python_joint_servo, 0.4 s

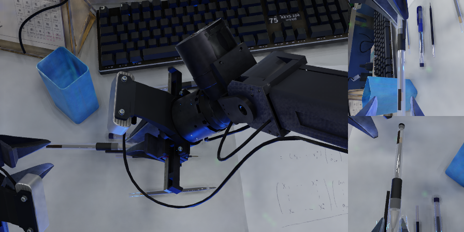R joints 38 116 82 -16 -35 -38, 326 93 95, 0 77 -64, 100 -1 -1, 14. L joints 3 70 21 13 43 97, 304 210 112, 63 -66 -41, -52 2 -85, 31. Camera -5 0 715, 52 5 -85, 1 -100 -6
right.servo_j([0.661, 2.024, 1.423, -0.282, -0.612, -0.663])
right.gripper.move(0.014)
left.servo_j([0.056, 1.221, 0.371, 0.233, 0.754, 1.694])
left.gripper.move(0.031)

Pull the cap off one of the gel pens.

right.servo_j([0.662, 2.026, 1.428, -0.279, -0.609, -0.659])
right.gripper.move(0.000)
left.servo_j([0.028, 1.282, 0.408, 0.231, 0.743, 1.664])
left.gripper.move(0.019)
